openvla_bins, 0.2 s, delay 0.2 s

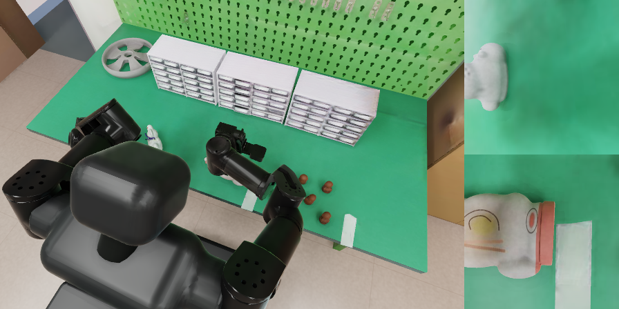R -8 38 1075, 0 50 87, -36 81 -47, 107. L -487 -129 1205, 37 -19 91, -86 -45 26, 100. Camera 1040, 0 -50 -87

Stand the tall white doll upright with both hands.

128 136 143 128 131 132 254 128 128 128 128 128 128 238
